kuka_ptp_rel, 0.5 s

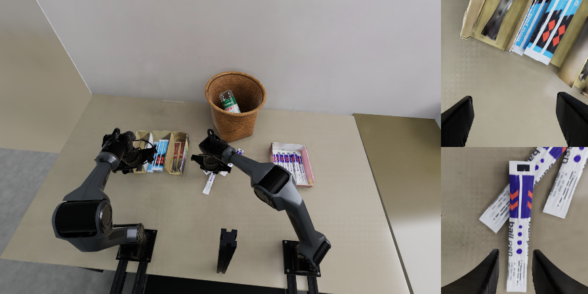R joints 54 130 -104 -2 66 66, 298 58 71, 9 1 -100, -25 -97 -4, 27. L joints 8 75 -48 -2 56 -22, 255 327 147, 22 2 -97, 54 -83 11, 69. Camera -153 4 926, 56 2 -83, 8 -100 3

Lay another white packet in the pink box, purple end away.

R: PTP_REL {A1 -0.30, A2 6.34, A3 0.58, A4 0.34, A5 -3.85, A6 -0.72}
R: GRIP(26.8)
L: GRIP(70.1)
